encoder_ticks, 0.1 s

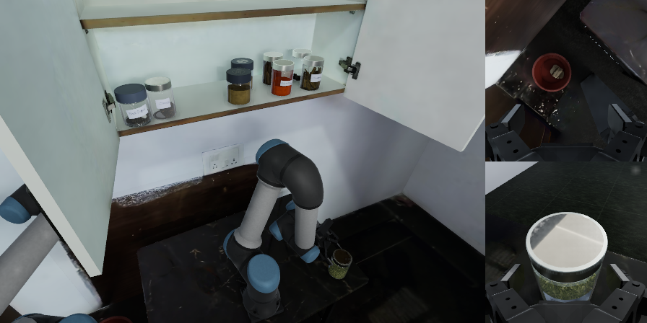R joints -255 -69 150 -191 -143 65, 34 -666 87, -71 -41 -57, -50 87 0, 85. L joints -204 -116 115 -89 -90 17, 334 303 320, -1 0 -100, -66 -75 0, 85. Camera -432 -77 1099, 75 -26 -61, -32 -95 0
-850,1266,3757,-129,426,2792,85,-273,733,3358,1034,1024,2245,85

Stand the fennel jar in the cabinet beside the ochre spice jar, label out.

-872,1303,3758,-188,434,2763,85,-273,733,3358,1034,1024,2245,85
